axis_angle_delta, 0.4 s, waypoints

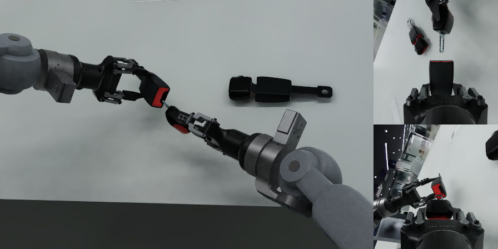R 517 -4 88, 54 81 -24, 12 -35 -93, 53. L 619 82 70, 36 -62 -69, -55 46 -70, 48. Camera -4 -204 862, 54 20 -82, 10 -98 -17

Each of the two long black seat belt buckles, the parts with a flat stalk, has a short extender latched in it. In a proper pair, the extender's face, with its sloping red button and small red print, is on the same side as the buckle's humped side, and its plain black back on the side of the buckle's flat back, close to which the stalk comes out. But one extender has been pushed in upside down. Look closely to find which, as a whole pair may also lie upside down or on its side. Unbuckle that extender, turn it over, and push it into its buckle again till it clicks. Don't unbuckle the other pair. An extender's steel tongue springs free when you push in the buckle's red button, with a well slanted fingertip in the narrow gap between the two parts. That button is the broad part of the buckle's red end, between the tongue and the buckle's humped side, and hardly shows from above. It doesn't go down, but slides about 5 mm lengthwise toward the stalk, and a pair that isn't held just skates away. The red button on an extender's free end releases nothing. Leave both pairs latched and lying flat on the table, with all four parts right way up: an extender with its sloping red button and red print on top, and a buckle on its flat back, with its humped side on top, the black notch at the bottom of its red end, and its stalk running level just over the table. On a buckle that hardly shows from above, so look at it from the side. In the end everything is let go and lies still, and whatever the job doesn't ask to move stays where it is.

right position: 2.9 -0.3 1.1; rotation: 0.67 0.69 -0.28 30.9; gripper: 1.3
left position: 2.8 -0.6 0.5; rotation: -0.84 -0.54 0.08 20.7; gripper: 0.5
